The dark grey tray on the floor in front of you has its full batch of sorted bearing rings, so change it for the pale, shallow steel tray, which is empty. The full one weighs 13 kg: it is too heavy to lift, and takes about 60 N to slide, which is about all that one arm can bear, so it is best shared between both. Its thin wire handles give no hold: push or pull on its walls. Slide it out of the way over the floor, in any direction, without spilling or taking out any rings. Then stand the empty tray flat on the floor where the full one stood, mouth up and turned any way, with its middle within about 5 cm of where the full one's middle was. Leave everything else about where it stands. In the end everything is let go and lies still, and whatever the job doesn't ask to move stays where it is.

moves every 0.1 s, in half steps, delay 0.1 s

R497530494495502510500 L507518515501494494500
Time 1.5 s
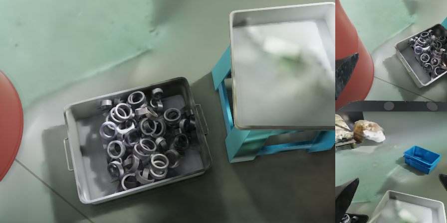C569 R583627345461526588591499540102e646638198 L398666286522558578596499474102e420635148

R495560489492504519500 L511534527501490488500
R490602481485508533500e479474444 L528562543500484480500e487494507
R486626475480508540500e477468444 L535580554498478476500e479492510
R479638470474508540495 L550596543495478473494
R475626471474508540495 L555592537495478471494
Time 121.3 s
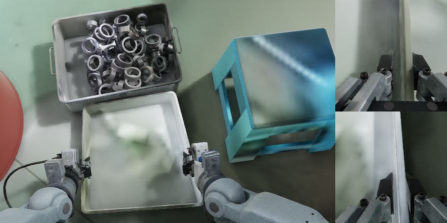C569 R514794331475577559596515522017e604695247 L435794327509580560599485505017e394664235

L503494506
L504496504
L504496504
R507480487 L501478488
R513462473 L497460474
R513446465500500500508 L495446465500500500508
R513436465500500502508 L497438464500500500508
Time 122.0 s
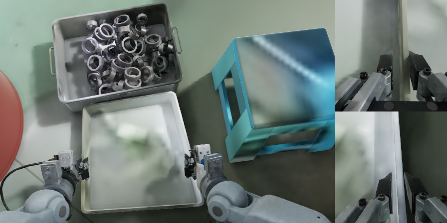C569 R516788327476577559597514521019e608693244 L434787323508579560599486505019e390658232

R509418473500500502509 L501422470500500498509
R508408479500500500506 L502408478500502498505
R497416488502500502505e525488474 L505420486500502498505e478454462
R499436492e514492475 L505438492e485468466
R503470494 L507470493
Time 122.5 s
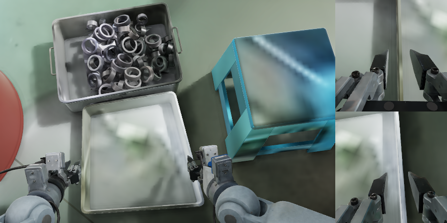C569 R518769322475577559597515522030e616689240 L432768318509579560599485505030e384647224

R502490500 L504492496
L504502498
R504500498
R504500498
hold
hold
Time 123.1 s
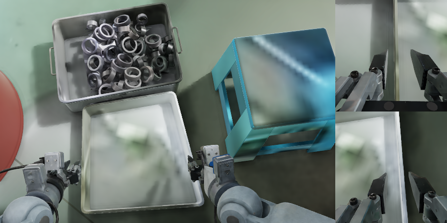C569 R518768322475577559597515521030e617689239 L433767318509579560599485505030e383645223

hold
hold
hold
hold
hold
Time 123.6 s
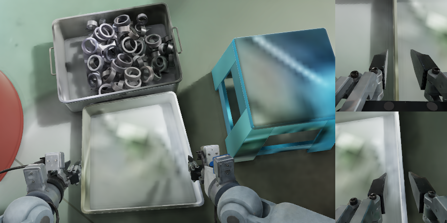C569 R518768322475577559597515521030e617689239 L433767318509579560599485505030e383645223

hold
hold
hold
hold
hold
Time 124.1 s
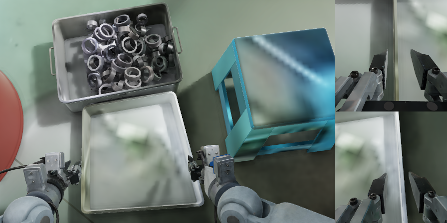C569 R518768322475577559597515521030e617689239 L433767318509579560599485505030e383645223

done
